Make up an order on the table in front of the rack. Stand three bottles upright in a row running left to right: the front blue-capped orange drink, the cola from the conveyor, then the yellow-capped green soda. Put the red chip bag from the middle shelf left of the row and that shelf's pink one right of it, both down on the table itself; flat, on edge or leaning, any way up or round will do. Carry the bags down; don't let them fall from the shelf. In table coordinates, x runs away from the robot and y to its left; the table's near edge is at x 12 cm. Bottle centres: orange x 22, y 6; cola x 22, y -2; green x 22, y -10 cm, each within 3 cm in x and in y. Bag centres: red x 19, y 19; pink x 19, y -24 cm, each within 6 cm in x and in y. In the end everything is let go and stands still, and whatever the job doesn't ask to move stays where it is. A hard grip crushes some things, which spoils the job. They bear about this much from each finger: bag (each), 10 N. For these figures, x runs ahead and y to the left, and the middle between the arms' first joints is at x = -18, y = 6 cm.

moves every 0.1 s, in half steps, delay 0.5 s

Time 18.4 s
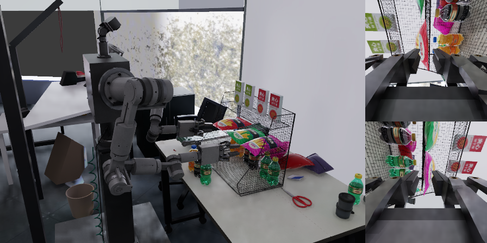C520 R574663593592503538501400506026e434649512 L547662667592509538492600497026e463620700

R517500507 L509500504
R517500507e523508497
R509500504e518508494
hold
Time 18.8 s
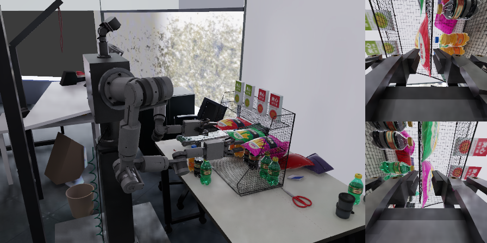C520 R580662601593503538501400504026e442651518 L553663669592509538492600497028e464618701

hold
hold
R500500500500500500480 L500500500500500500479
R500500500500500500480 L500500500500500500479
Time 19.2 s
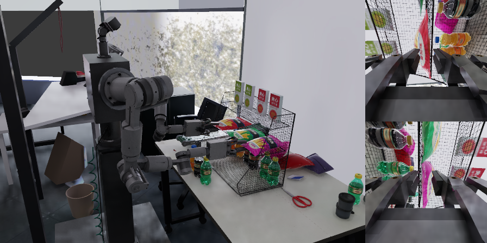C520 R583663602592503538501400504026e445652519 L554663670592509538492600497028e465618701

R500498500500500500487 L500500500500500500487
hold
hold
hold
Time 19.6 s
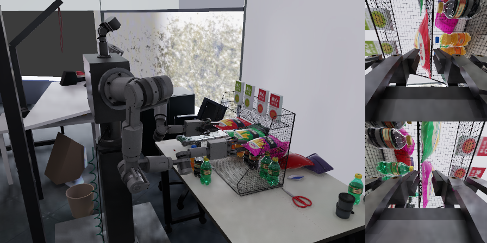C520 R583663602592503538501400504020e445652519 L554663670592509538492600497020e465618701

hold
hold
R500490500 L500490500
R500480500 L500478500
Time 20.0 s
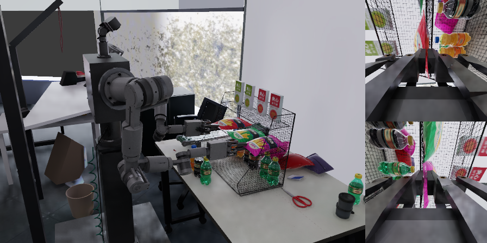C520 R583664602592504538502400504007e445652519 L554663670592509538492600497004e465618701

R497468503 L502468496
R492462508 L502462490
R492468508 L502464490
R494474504 L501470492
R497484503 L500484496
L500496500
hold
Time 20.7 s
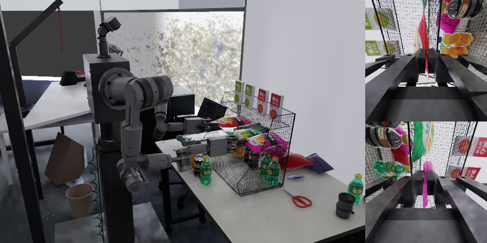C520 R583657603593503538501400506006e444651520 L554657669592509538491600497004e466615702

hold
hold
hold
R478500495500498500500 L482498490
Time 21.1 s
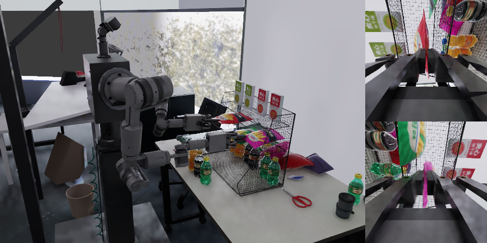C520 R582653604592503538502400505006e444651520 L554653668592509538492600497004e468613702

R459498489500496500500 L465496479
R425496477500494500500 L438498466499504502500
R398496470500492500500 L416496452
R386502461 L400498448500508500500
R380504455e407456431 L393500449500512500500
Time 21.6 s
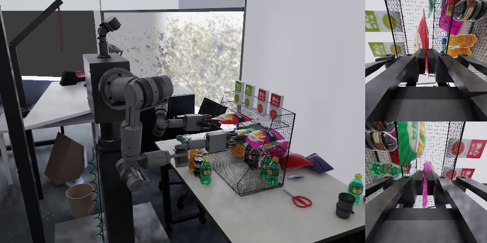C520 R580652604592503539501400504006e441650517 L553653668592509539492600497004e467614701

R379506452e408446434 L390502452500514500500
R381512448496502500500 L388504456500514500500
R391530439 L386516468499512502500
R402546429499504502500 L386524478499510502500
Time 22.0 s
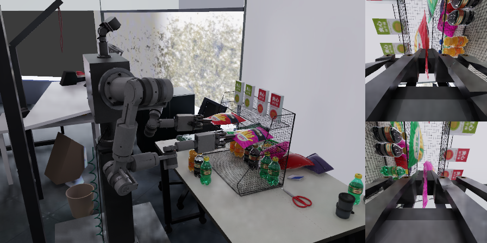C520 R561651598590502543501400504006e429646506 L537651659593509535491600497004e465618697

R424562423 L393542503499500502500e431568489
R438582420497504501500 L398558521499492502500e416576498
R446594428 L399570529499488502500
R447600441497502503500e526508459 L404572532499488502500
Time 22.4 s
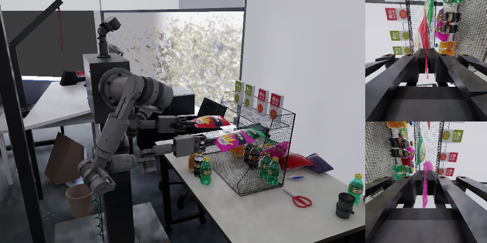C520 R536653587591502542501400503006e414637489 L513653650596509526491600499004e458626693

R453610461 L415586521501490503500
R460620477 L429596505499490502500e395554491
R479622489 L446606495499492502500e392548483
R494622498497500501500 L459616489499492502500
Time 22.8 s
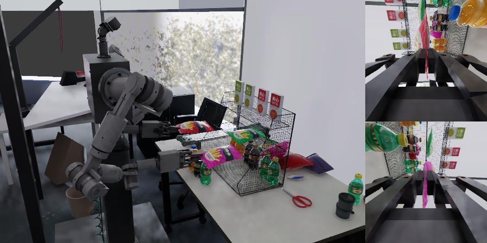C520 R521670570592504539503400504006e413634475 L491664653595510529490600498004e443639690

R503592503 L477616493
R503572503 L494612498
R505548504 L498588499
R506534502 L498564499
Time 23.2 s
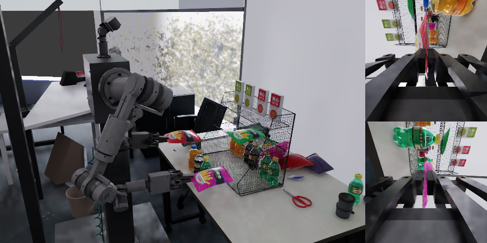C520 R512695563592506538504400505006e420639475 L475683655593510536490599497004e424649687

R502518501 L500544500
L500534500
L500518500
Re508504492 L498506499
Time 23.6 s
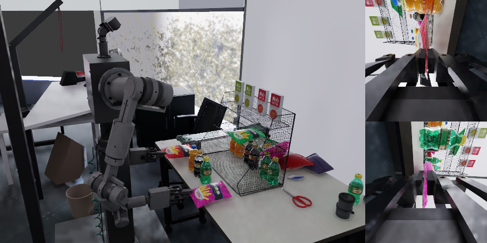C520 R513712563592507538505400506006e428646483 L474706655592511538490599496004e410653680

Re508504492
hold
hold
hold
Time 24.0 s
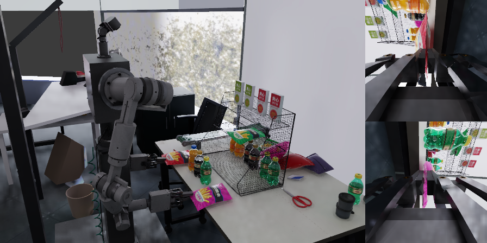C520 R513713564592506538504400506006e430648485 L474712655592510538491600496004e404653676

hold
R500500500500500500540 L501500498500500500540
R500500500500500500540 L501500498500500500540
R500498500500500500534 L500500500500500500536
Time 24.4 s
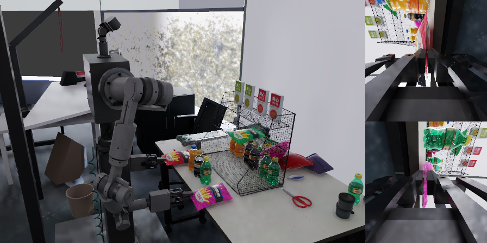C520 R513713564592506538504400506006e431648485 L474713655592510538491599496004e404653675

R500500500500500500515 L500500500500500500516
L500500500500500500506
hold
hold
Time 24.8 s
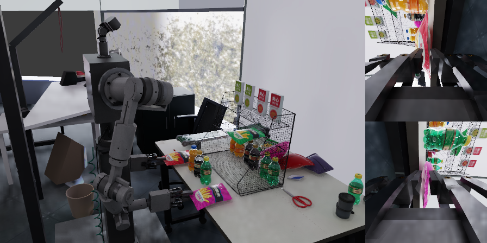C520 R513713564592506538504400505035e431649485 L474713655592510538491599496034e404653675

hold
R487502495 L487500495
R475502487 L474502489
R458492482 L458494482
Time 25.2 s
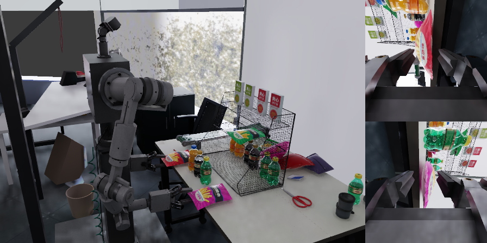C520 R513713564592506538504400506048e430648485 L474713655592510538491599496049e403653675

R446484480 L446484478
R454484481 L454484481
R465484485 L465484485
R482492492 L482490492
R496498498 L496498498
hold
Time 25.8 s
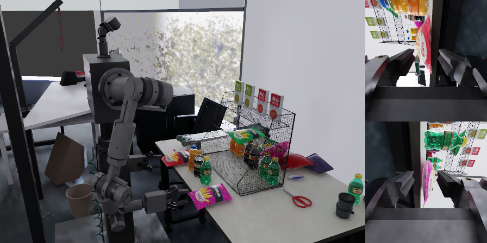C520 R506712560592506538504400506048e428647483 L466712652592511539490599496049e399653673

hold
hold
hold
hold
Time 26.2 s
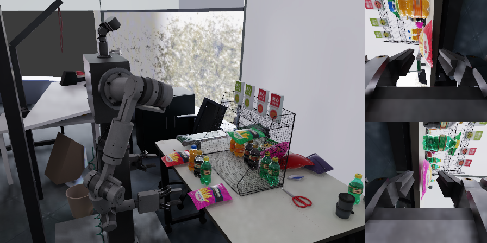C520 R501710558592506538504400506048e424644481 L461710650592511538490599496049e397653671

hold
hold
hold
hold
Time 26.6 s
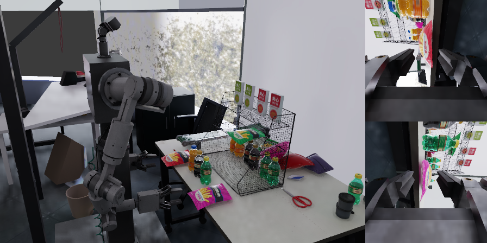C520 R501710558592506538504400506048e424644481 L461710650592511539490599496049e397653671

hold
hold
hold
hold
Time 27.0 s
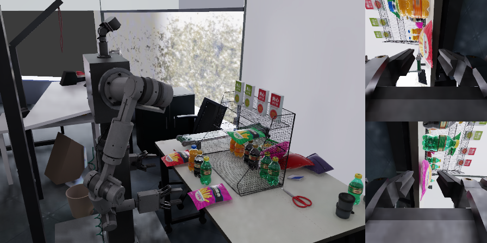C520 R501710558592506538504400506048e424644481 L461710650592511538490599496049e397653671

done
